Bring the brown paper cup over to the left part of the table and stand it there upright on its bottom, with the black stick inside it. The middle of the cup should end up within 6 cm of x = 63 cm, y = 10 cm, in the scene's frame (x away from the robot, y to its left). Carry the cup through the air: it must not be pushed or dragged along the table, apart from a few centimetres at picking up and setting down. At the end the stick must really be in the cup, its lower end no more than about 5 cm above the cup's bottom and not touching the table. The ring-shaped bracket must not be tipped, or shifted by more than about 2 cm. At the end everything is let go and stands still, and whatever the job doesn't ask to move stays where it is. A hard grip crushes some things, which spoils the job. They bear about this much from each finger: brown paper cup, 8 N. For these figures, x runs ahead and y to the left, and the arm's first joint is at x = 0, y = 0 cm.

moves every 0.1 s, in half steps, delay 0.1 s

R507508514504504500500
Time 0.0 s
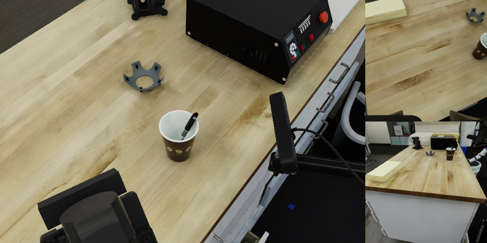C552 R473644293464570562586500551074

R517516529508506503500
R532532555515512504500
R548552577518516504500
R552566599522518504500
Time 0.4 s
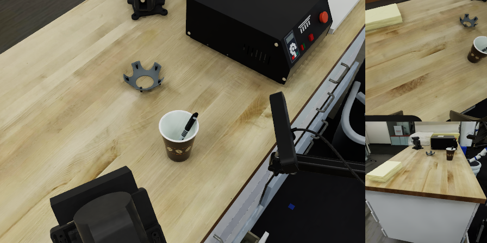C552 R477645298465565568589500546074

R551568615530520507500
R548564622536518509500
R547556624541518511500
R545548625544518512500
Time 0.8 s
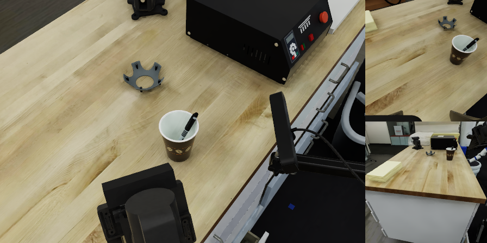C552 R488660315475555580595497531074

R544550628546518511500
R540564630543520510500
R539584631538520510500
R537596618533522508500
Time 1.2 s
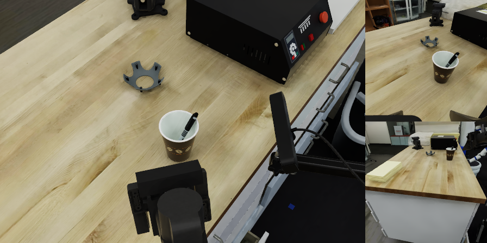C552 R494665331480536591597497522074

R537590605531524509500
R532576587529522508500
R528566573525520510500
R522560554515514508500
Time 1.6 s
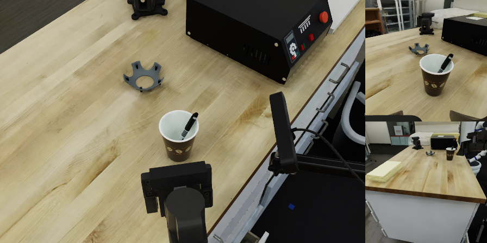C552 R498678348488521597599497513074

R519562538507510505500
R515560521500508504500
R513560513495508503500
R514558506492506502500
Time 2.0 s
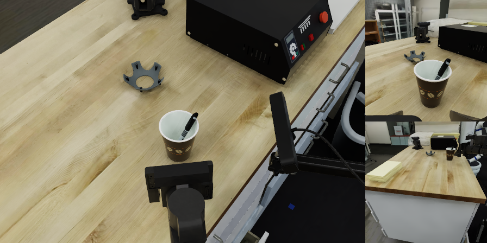C552 R499679353490513599599497511074

R513556503490506503500
R513556500490506503500
R513560498487506502500
R513562498487506502500
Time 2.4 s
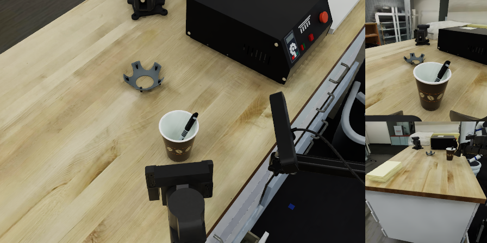C552 R499678353490511599599498511074

R514564497485506501500
R513560496485506501500
R510544493489504501500
R504526494494502501500
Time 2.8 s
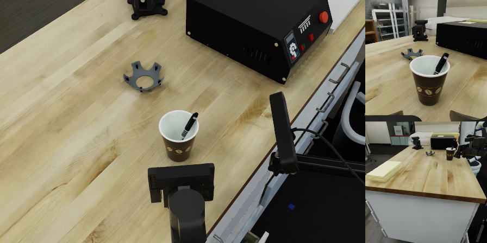C552 R500684353492515598600499509074

R500512496
hold
hold
hold
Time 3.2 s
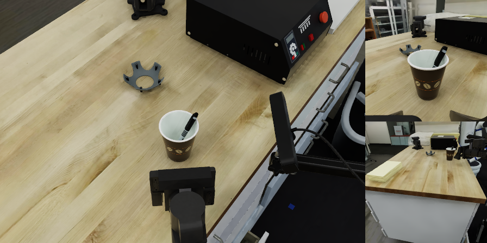C552 R500686353492517598600499508074

R506500513499506498500
R513500522499512498500
R512504546500512500500
R507498568503510501500
R498498581504506500500
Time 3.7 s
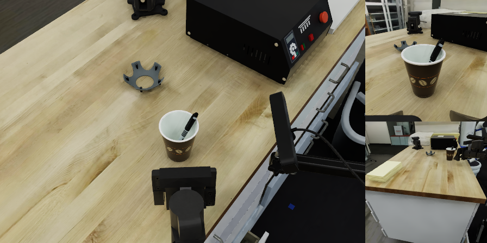C552 R502691357497519598600499503074

R494504581504504500500
R496502558
R496504549
R495498547
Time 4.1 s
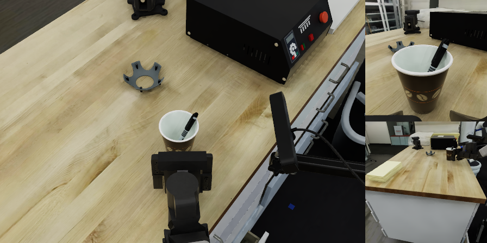C552 R501695367499519598600498501074

R493494553
R494492541
R495490534
R496488531
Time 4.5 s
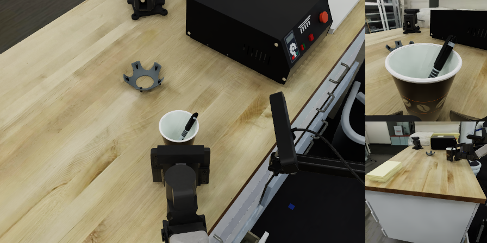C552 R501697372499518598600498501074

R496488533
R496490531
R497494526
R496494524
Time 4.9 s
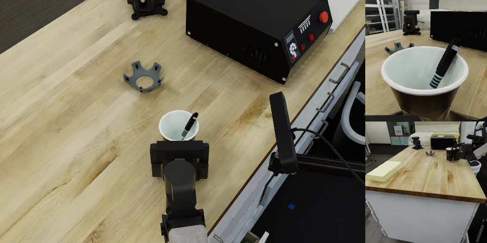C552 R500697376499517599600499501074

R496492524
R496490524
R498488519
R497490513
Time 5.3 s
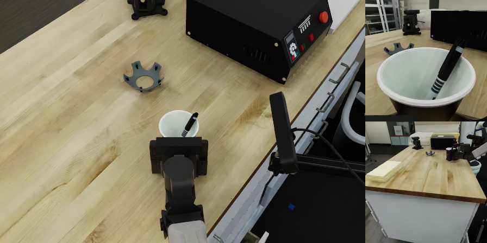C552 R500697378499517599600499501074

R498490510
R498490510
R498490510
R500490509
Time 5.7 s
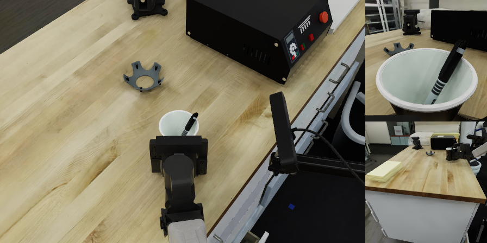C552 R500697379499517598600499501074

R500496504
hold
R500506500
R500504500
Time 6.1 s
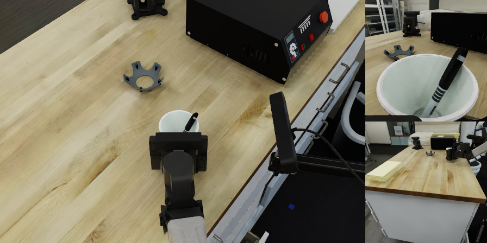C552 R500696379499517598600499501074

hold
R500496500
R501494502
R499494503
R501494502
R500494500
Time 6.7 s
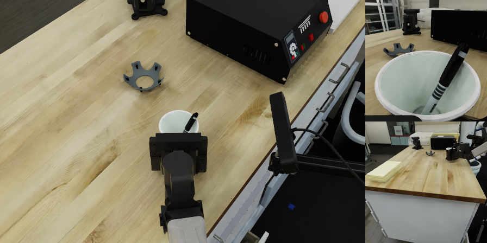C552 R500697379499518598600498501074

R500498500
hold
R500498500500500500492
R500498500500500500492
hold
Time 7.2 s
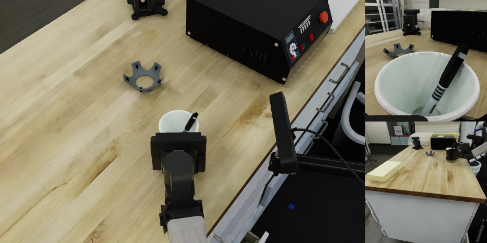C552 R500696379499518598600498501068

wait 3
R500482500
R500466500
R488438495
R479412488
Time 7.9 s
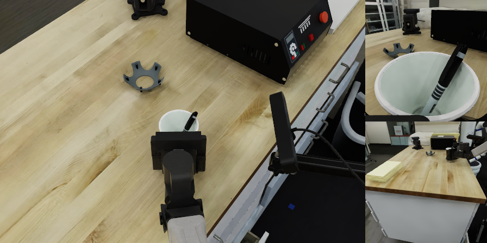C552 R500696380499520598600498501068

R479414488
R486416489507500501500
R482422491510500502500
R482432491510498502500
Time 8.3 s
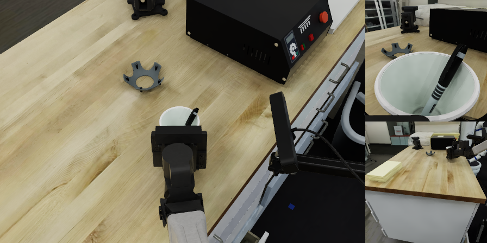C552 R500694379501522598600498500068

R480438492510498502500
R480436492510498502500
R481438494511498504500
R487450496510498502500
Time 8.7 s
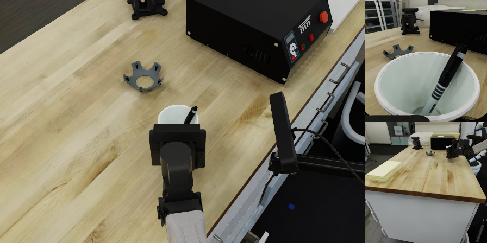C552 R498689379500520598600498500068

R497474499
hold
R504512503
R504514503
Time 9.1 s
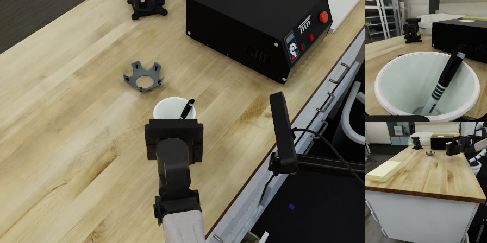C552 R497684378500517599600498501068

R504514503
R504512503
R504512503
R504512503
R501512502
R501512502
R501512502
R501512502
R499512503
R498512501
R500512500
R500512500
R500510500
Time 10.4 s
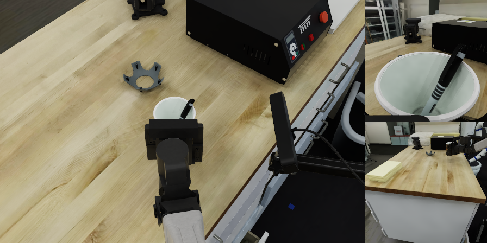C552 R497684378500517599600498501068

R500508500
R480502496498496501500
R463496494500494500500
R431490488500486500500
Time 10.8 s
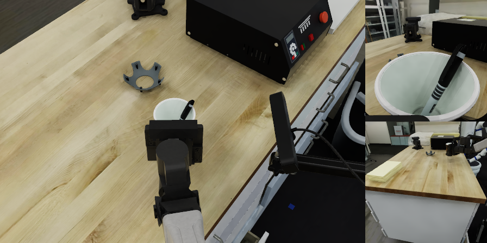C552 R497685379499517598600498501068

R397488482500480500500
R366488473500474500500
R351490467500470500500
R351490461500470500500
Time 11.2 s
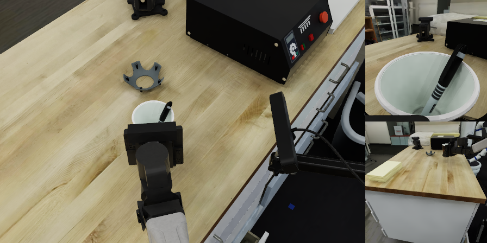C552 R479685375489517598599498512068

R355490456500470500500
R362490453500470500500
R365492449500470500500
R366496442500470500500
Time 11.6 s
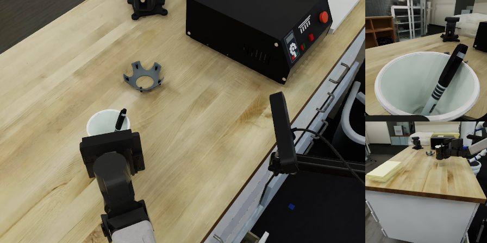C552 R460685369476517596597498524068

R364498439500468500500
R365502431500468500500
R365506427500466500500
R376508426500468500500
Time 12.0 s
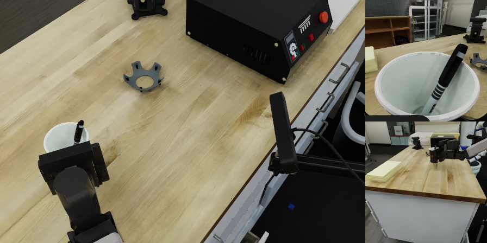C552 R439685360463517591593498537068

R385512428499470498500
R405518436499474498500
R422524443499476498500
R443526457497482499500
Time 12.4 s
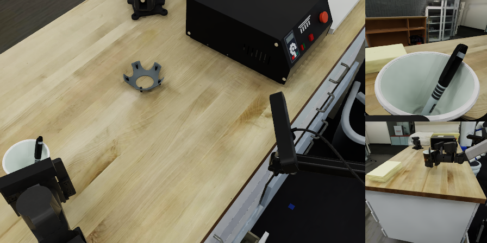C552 R421686349451517585587499550068

R458530465497484499500
R473534473497488499500
R479538477499490498500
R485540479498490496500
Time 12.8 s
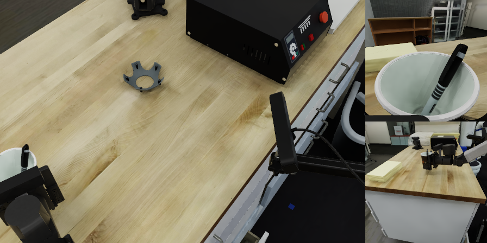C552 R417689346448516584585499553068

R486538480496490497500
R487534482496490497500
R487530482499492498500
R487528482499492498500
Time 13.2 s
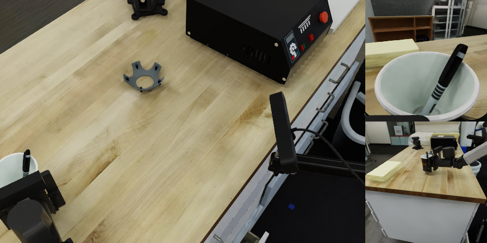C552 R417692346448516584585499553068

R487530482499492498500
R487528484496492497500
R487526482496492497500
R488520481496492497500
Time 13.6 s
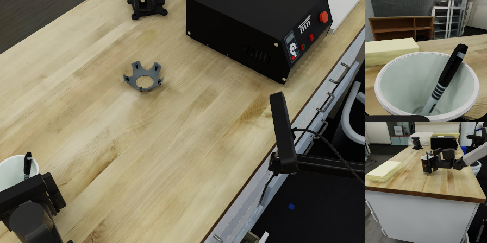C552 R417694346448516584585499553068

R488518481498492496500
R488518481498492496500
R488518481496492497500
R488518481496492497500
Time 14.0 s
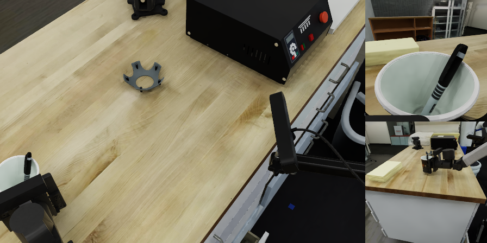C552 R417694346448516584585499553068

R488518481496492497500
R489516483496492497500
R492508488499494498500
R496502496
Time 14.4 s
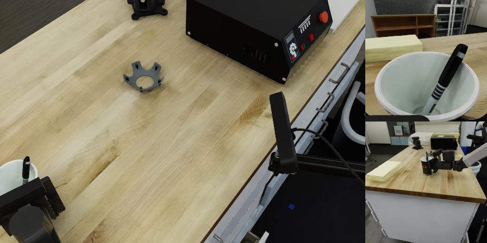C552 R415696344446518582583499555068

hold
hold
hold
hold
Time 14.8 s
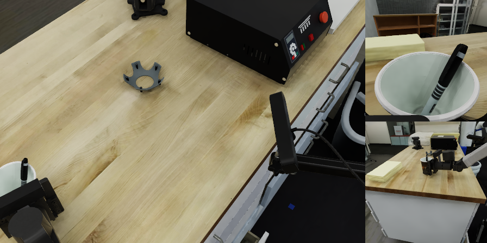C552 R415696344445518582583499556068

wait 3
R503500501500500500506
R503500501500500500506
R503500501500500500505
hold
hold
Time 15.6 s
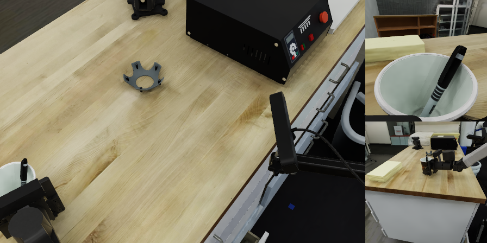C552 R415696344445517582583499556074

hold
R515490486
R528478470
R543464452
R554440442
R554432442
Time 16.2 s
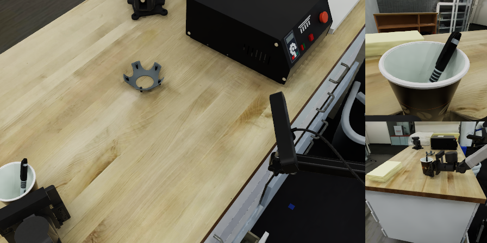C552 R419699339445519581583499556074

R537432461
R528430470507500505500
R525434474507500505500
R526438471504500504500
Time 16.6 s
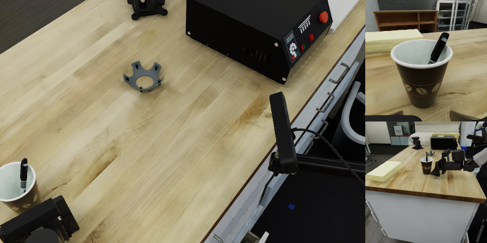C552 R426696331445522581583498556074

R523434475507500505500
R519434479508500507500
R518440482505500506500
R515446486505502506500
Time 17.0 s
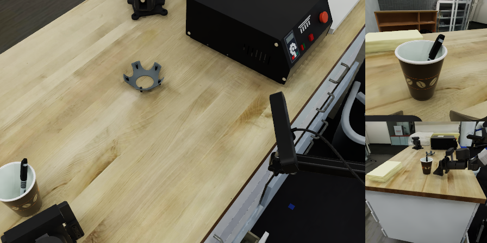C552 R429693327445521581582498557074

R514446484505500506500
R516448483505502506500
R515448486505502506500
R511448490505502506500
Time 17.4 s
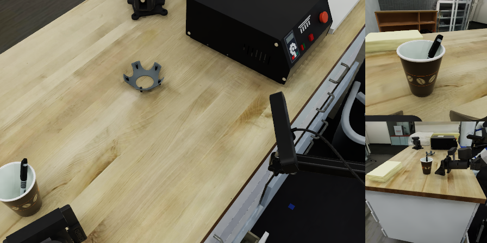C552 R430692325445521581582498557074

R507450496505502506500
R507452496505502506500
R507454496504502504500
R507454496504502504500
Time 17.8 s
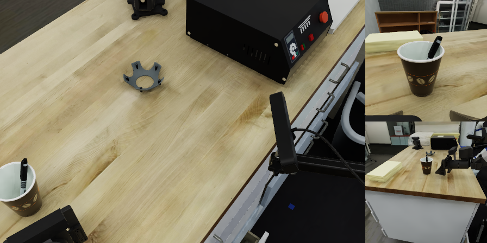C552 R431691325445520581582498557074

R506460499504502504500
R504480500
hold
R502512499
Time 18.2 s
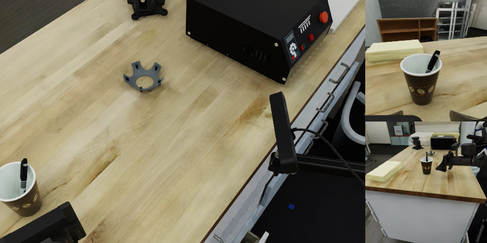C552 R431685325444516581582499557074

R501510502
R501508502
R499506503
R498504501
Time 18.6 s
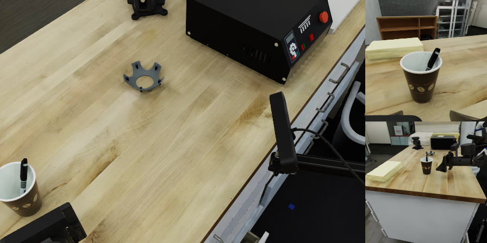C552 R431686324444517581582499557074

hold
hold
hold
hold
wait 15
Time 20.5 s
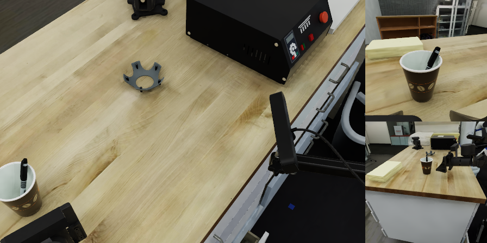C552 R431686324444518581582499557074

hold
hold
hold
hold
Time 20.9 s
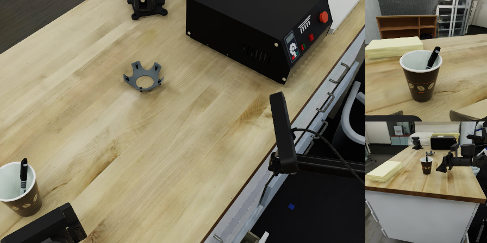C552 R431686324445518581582499557074

done
